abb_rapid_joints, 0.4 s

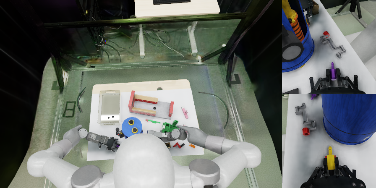R joints 36 54 -90 -101 28 8 21, 250 -39 19, 4 70 -71, 100 -6 0, 15. L joints -46 53 103 -65 -38 -45 -56, 227 182 18, -27 -83 -49, -95 31 0, 14. Camera 30 4 1229, 43 -1 -90, -6 -100 -2
T_ROB_R: MoveAbsJ [35.9,54.1,-89.5,-101.3,28.2,8.1,21.2], vmax, fine, tool0;
T_ROB_R: g_MoveTo 15.4;
T_ROB_L: MoveAbsJ [-45.5,53.1,102.6,-65.4,-37.6,-45.0,-55.5], vmax, fine, tool0;
T_ROB_L: g_MoveTo 14.2;

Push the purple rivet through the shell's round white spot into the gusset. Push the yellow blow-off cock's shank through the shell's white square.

T_ROB_R: MoveAbsJ [40.5,58.8,-88.5,-103.6,27.4,5.7,30.8], vmax, fine, tool0;
T_ROB_R: g_MoveTo 0.0;
T_ROB_L: MoveAbsJ [-46.8,62.8,101.9,-78.4,-38.4,-37.9,-47.7], vmax, fine, tool0;
T_ROB_L: g_MoveTo 0.0;
